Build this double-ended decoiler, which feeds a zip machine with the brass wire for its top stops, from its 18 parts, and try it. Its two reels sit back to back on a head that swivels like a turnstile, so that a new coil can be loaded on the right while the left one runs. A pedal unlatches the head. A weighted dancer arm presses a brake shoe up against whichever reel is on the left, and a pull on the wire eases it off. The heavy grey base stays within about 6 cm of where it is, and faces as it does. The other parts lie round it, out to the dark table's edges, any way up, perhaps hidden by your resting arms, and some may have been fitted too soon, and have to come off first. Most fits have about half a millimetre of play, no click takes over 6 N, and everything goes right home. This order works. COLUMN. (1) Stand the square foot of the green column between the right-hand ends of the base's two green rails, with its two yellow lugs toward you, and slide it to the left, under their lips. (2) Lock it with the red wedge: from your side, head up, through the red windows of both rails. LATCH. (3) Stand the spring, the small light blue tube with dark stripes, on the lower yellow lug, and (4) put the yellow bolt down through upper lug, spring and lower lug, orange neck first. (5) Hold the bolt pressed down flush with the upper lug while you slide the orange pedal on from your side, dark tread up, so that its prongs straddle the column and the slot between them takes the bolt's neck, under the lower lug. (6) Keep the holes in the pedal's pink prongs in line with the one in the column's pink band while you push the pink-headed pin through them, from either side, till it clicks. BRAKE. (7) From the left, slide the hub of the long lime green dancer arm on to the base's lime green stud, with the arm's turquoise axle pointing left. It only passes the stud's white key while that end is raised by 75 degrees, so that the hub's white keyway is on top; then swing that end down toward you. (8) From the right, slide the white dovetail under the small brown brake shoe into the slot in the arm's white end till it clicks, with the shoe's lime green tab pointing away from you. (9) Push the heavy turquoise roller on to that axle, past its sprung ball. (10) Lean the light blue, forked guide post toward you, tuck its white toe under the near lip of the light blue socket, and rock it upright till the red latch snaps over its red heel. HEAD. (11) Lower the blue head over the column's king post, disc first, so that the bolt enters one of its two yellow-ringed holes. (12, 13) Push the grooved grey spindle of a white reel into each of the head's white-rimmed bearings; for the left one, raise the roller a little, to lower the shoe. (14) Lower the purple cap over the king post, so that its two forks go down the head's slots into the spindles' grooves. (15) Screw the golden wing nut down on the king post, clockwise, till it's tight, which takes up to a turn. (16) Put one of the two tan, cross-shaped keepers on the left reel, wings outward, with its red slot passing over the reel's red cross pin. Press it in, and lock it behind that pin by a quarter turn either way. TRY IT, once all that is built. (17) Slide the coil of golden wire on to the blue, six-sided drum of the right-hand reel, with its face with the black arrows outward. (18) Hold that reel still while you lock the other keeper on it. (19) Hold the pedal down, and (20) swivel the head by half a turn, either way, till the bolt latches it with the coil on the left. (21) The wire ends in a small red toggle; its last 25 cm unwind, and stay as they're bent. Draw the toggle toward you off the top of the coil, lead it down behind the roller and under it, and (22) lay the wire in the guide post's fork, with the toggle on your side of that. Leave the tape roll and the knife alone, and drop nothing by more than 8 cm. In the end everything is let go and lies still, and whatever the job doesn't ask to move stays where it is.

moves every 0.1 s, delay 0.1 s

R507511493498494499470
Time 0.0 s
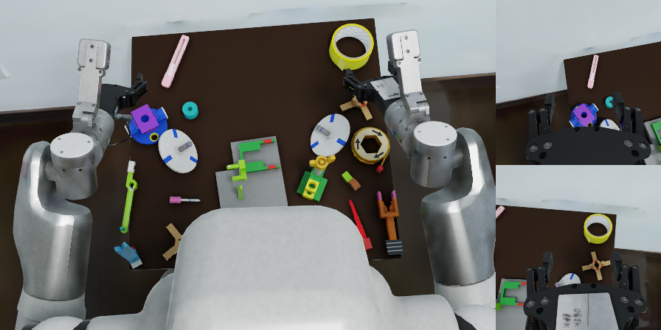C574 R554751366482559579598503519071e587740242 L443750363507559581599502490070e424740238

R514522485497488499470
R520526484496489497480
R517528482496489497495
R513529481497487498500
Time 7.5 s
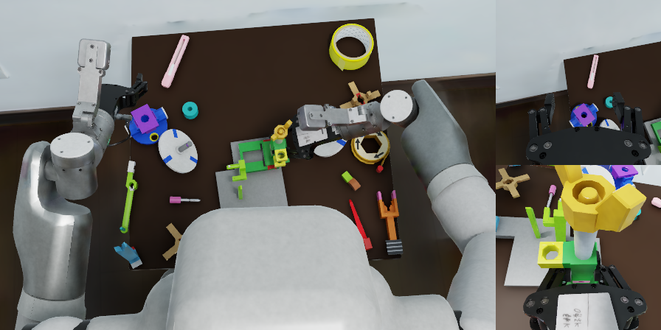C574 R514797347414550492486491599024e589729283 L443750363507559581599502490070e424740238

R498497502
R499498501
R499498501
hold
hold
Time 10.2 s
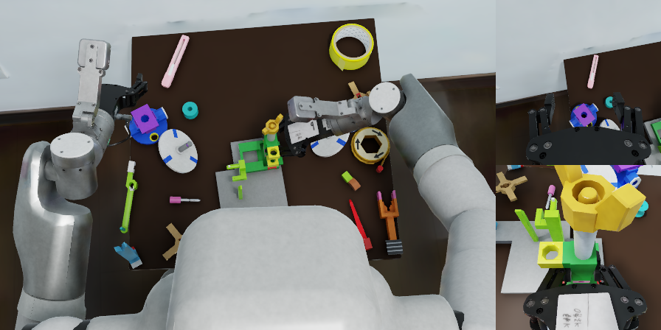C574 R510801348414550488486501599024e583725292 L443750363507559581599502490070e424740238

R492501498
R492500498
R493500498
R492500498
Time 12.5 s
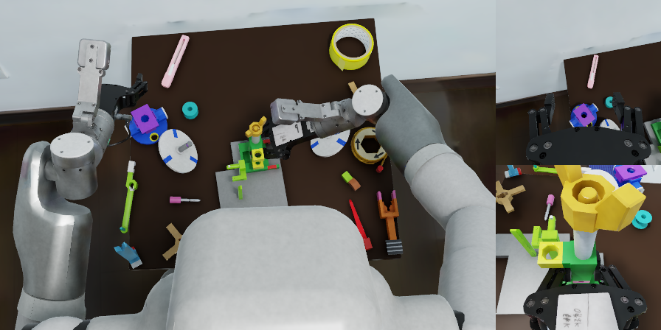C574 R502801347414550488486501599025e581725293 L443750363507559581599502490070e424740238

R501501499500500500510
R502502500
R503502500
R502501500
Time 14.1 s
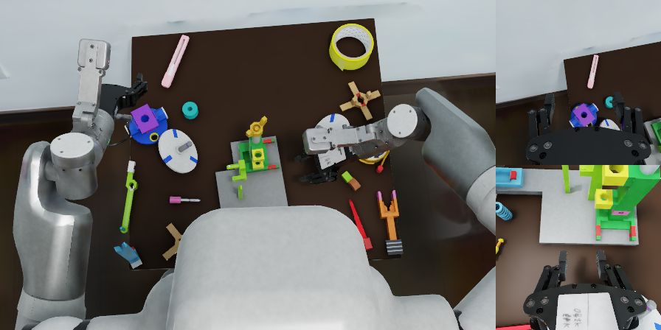C574 R529804334432573490484499599036e607717281 L443750363507559581599502490070e424740238

R522504474502499488500
R524504472502498487500
R521503474502498488500
R521503474502498488500
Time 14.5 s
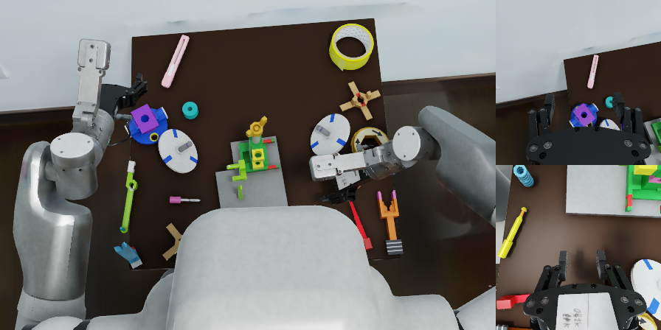C574 R539806324447584492482498598036e615711274 L443750363507559581599502490070e424740238

R523503472501498488500
R522503474501499489500
R522503475502499488500
R522504473501498488500
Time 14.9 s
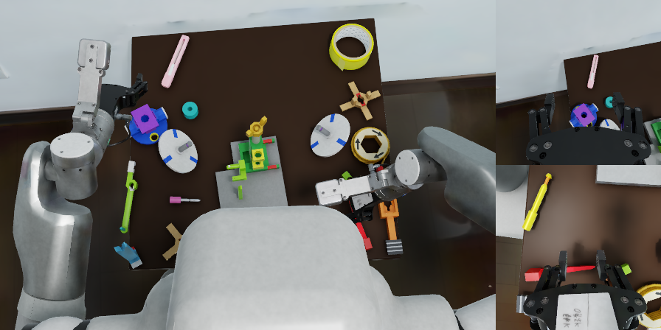C574 R549807315463593494480498598036e621705270 L443750363507559581599502490070e424740238

R519503475501498489500
R512502485501499493500
R508501487500499495500
R511502488501499494500
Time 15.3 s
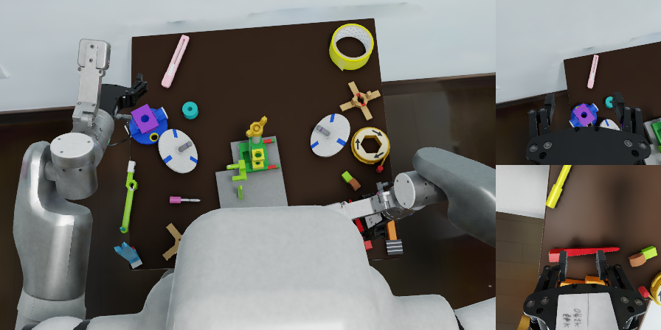C574 R557808307477597496478499598036e624702266 L443750363507559581599502490070e424740238

R510502487500499495500
R508501489500499496500
R507501492500499496500
R505501493500500497500
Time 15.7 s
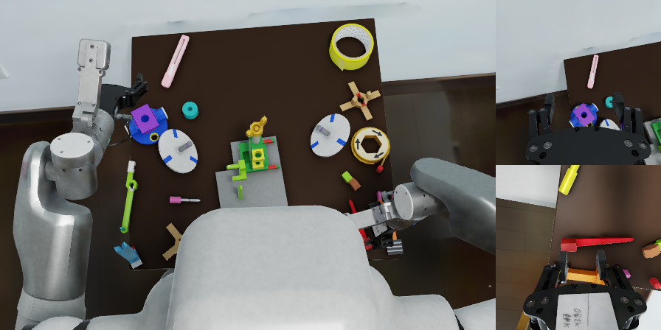C574 R560809303483598496477500597036e624700265 L443750363507559581599502490070e424740238

R505501494500500497500
R506501494
R505501494501499498500
R504501495501499497500
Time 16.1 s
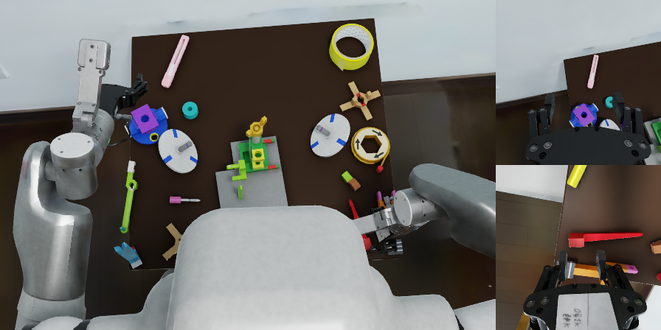C574 R562809301487599496477500597036e625700265 L443750363507559581599502490070e424740238

R501500496
hold
hold
hold
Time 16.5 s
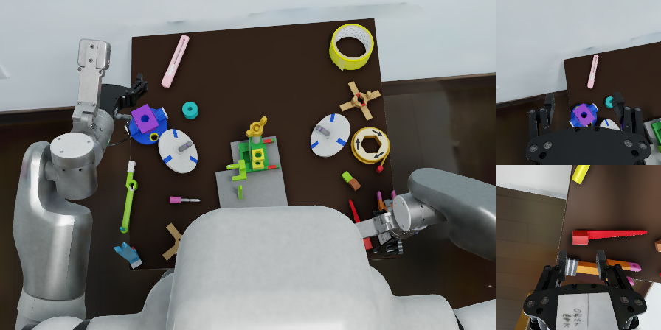C574 R563809300489599497476500597036e625700264 L443750363507559581599502490070e424740238

hold
R499509500
R498516499
R498516498
R498513498
R498512499
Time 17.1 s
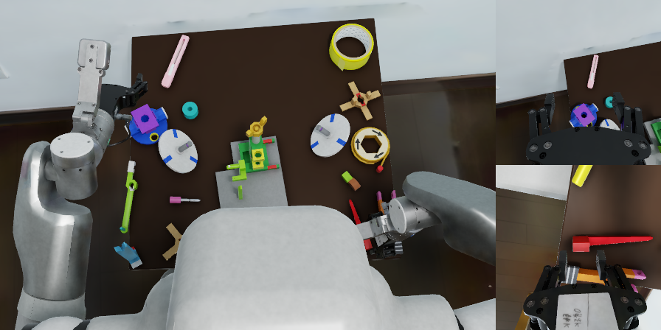C574 R563814300489599497476500597036e624703265 L443750363507559581599502490070e424740238

R499510499
R499509499
R499507500500501501500
R499507499
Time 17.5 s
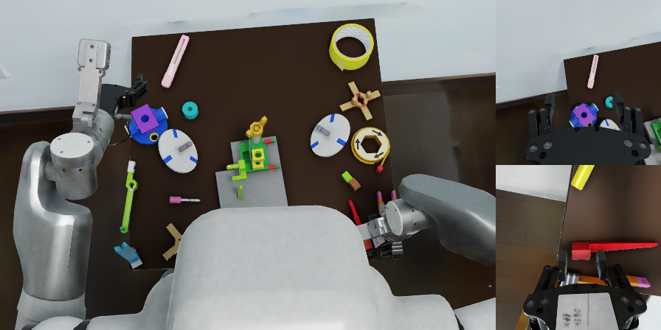C574 R562818300488599497477500597036e622705266 L443750363507559581599502490070e424740238

R500508500
R499506500
R499503500500500500473
R499501500500500500473
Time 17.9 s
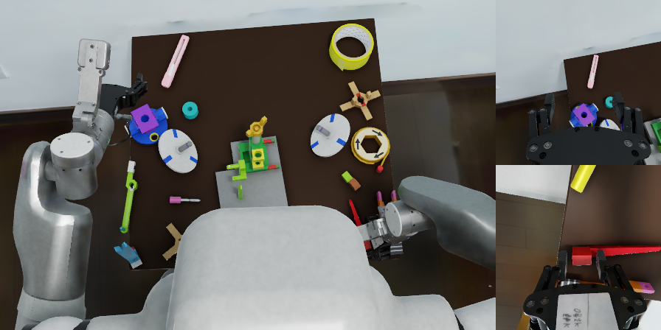C574 R562820299488599497477500597031e622706266 L443750363507559581599502490070e424740238

R500501500500500500483
R500501500500500500488
R500500500500500500488
R500500500500500500488
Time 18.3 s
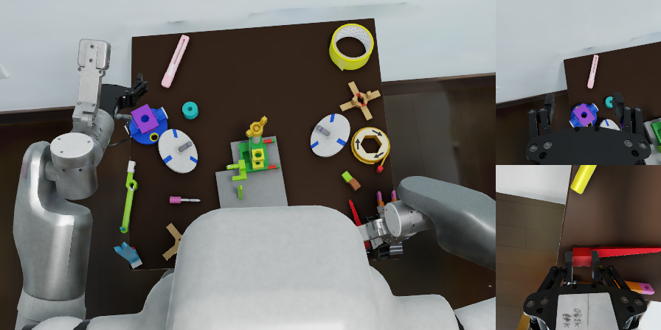C574 R562820299488599497477500597022e621706266 L443750363507559581599502490070e424740238

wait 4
R489493503
R478485506499501500490
R467485512499502501490
R464490515
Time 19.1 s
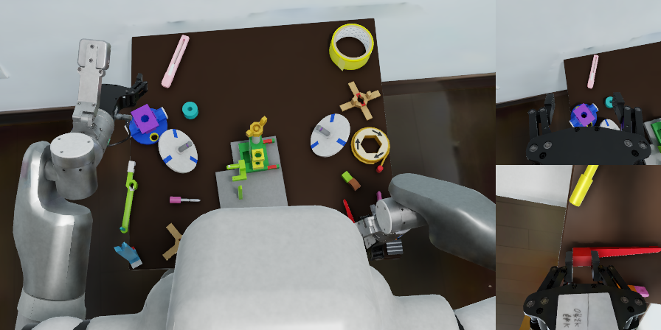C574 R555817300489599495479503598022e619709268 L443750363507559581599502490070e424740238

R465493513499501501490
R466494513499502501490
R465494514499502500490
R467493512499502500490
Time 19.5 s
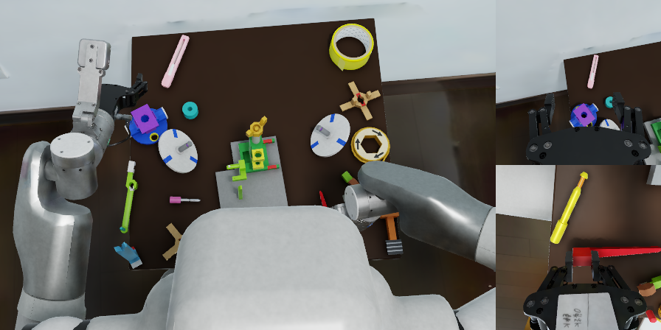C574 R543815304488599493481504598022e613714274 L443750363507559581599502490070e424740238

R467493513500502501490
R466494512499502501490
R467494512
R481496509
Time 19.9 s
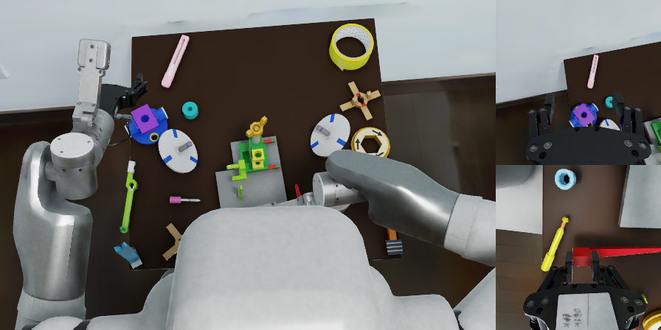C574 R529813307488599492484506599022e604720280 L443750363507559581599502490070e424740238

R485498507500501500490
R485499508
R482498509500501500490
R487499508
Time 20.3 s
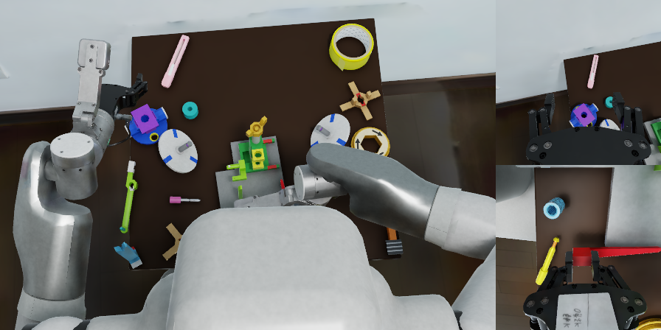C574 R522813310488599491486507599022e599722284 L443750363507559581599502490070e424740238

R489499506
R493499505499500500490
R496501505
R498504506e496504498
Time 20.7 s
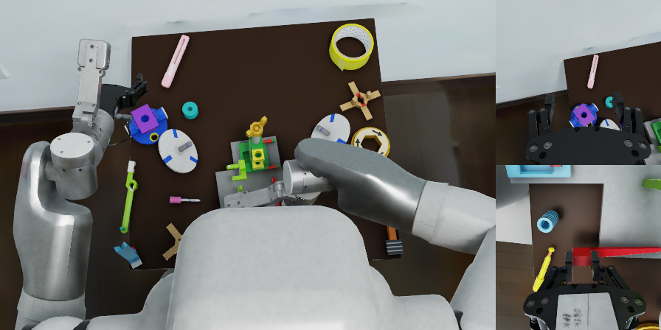C574 R518813311488599491486508599022e595723286 L443750363507559581599502490070e424740238

R499505506e496505497
R499505504
R499504504
R499502503
